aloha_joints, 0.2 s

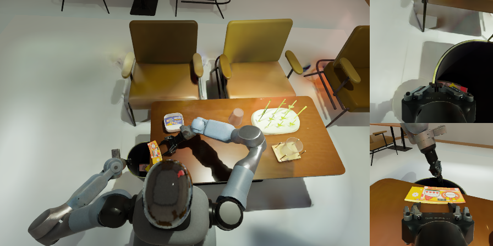R joints -150 -65 87 80 67 15 -48, 385 116 604, -36 77 -52, 91 42 0, 67. L joints 91 -28 -33 -128 -102 34 -53, 339 333 503, 43 1 -90, 18 -98 8, 4. Camera -80 -41 1778, 50 1 -87, 5 -100 2
[1.586, -0.494, -0.573, -2.232, -1.784, 0.602, -0.929, 0.04, -2.620, -1.135, 1.524, 1.401, 1.165, 0.258, -0.839, 0.65]

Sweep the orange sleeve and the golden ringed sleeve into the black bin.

[1.586, -0.494, -0.573, -2.232, -1.784, 0.602, -0.929, 0.00, -2.610, -1.162, 1.512, 1.400, 1.172, 0.256, -0.831, 0.64]
